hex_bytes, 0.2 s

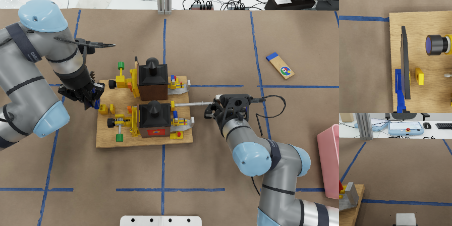R 179 705 301, -5 64 76, 100 1 6, 24. L -247 640 269, 1 98 -20, 100 0 3, 13. Camera 796, 1 94 35, 100 -1 0

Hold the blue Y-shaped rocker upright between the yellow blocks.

7F7743803800800800FF980483086080B8067F7FFF
